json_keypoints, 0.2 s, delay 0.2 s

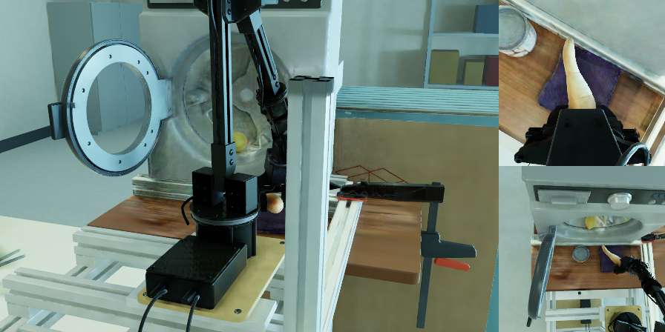R 221 -7 54, 28 17 -94, 53 -85 0, 31. Camera -623 -256 392, 90 32 -29, 33 -94 0
{"arm": {"points": [186.6, -27.2, 166.8, 207.0, 15.1, 53.4, 234.1, -28.7, 53.7]}}

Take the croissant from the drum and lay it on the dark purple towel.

{"arm": {"points": [186.6, -27.5, 151.8, 214.1, 1.2, 38.2, 224.5, -15.9, 38.1]}}
